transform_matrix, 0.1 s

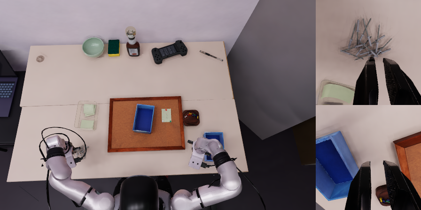R 221 -240 105, 0 -1 -100, 34 94 -1, 16. L 237 351 64, -1 -1 -100, -33 95 -1, 10. Camera 67 -46 1130, 35 -2 -94, -3 -100 1
right matrix: -0.939 0.345 0.004 0.221 0.345 0.939 -0.008 -0.240 -0.007 -0.006 -1.000 0.105; gripper: 0.016
left matrix: -0.945 -0.326 -0.005 0.237 -0.326 0.945 -0.009 0.351 0.008 -0.007 -1.000 0.064; gripper: 0.010

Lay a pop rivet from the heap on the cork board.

right matrix: -0.938 0.346 0.003 0.220 0.346 0.938 -0.009 -0.240 -0.006 -0.007 -1.000 0.104
left matrix: -0.943 -0.331 -0.013 0.234 -0.331 0.944 0.001 0.354 0.012 0.005 -1.000 0.064; gripper: 0.009
